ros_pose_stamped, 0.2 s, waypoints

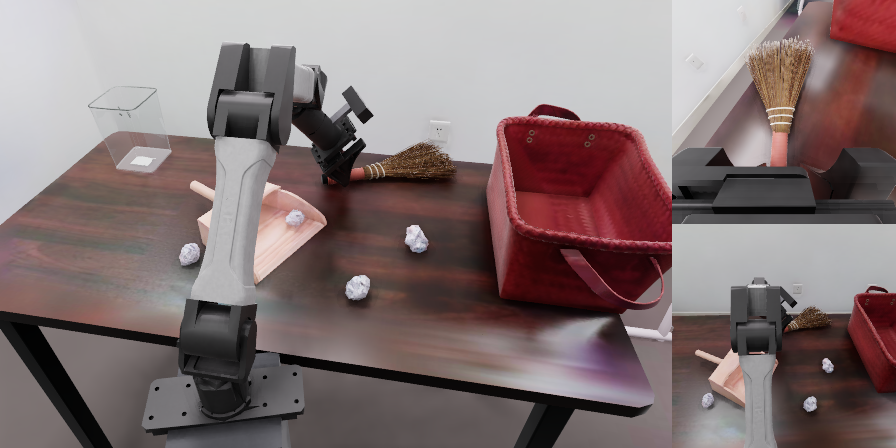R 493 -213 24, 19 -62 -76, -98 -18 -11, 51. Camera -345 -101 550, 78 -10 -62, -12 -99 0
pose: {position: {x: 0.4934, y: -0.2130, z: 0.0241}, orientation: {x: 0.709, y: -0.616, z: 0.294, w: 0.180}}
gripper: {position: 0.0513}

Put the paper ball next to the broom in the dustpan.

pose: {position: {x: 0.4654, y: -0.2342, z: 0.1113}, orientation: {x: 0.741, y: -0.564, z: 0.332, w: 0.150}}
gripper: {position: 0.0564}
